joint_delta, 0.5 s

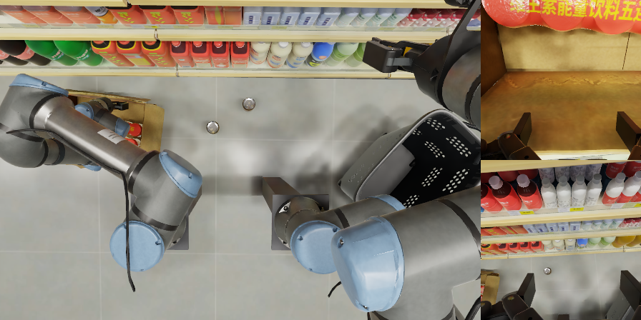R joints -73 -54 -112 -77 82 16, 375 -259 30, 47 -1 -88, -1 -100 0, 88. L joints -28 -193 -86 14 77 -114, 398 529 -944, 25 -3 -97, 10 99 0, 88. Camera 231 -10 503, -6 -2 -100, 1 -100 2

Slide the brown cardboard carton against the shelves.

L476509532478501438499
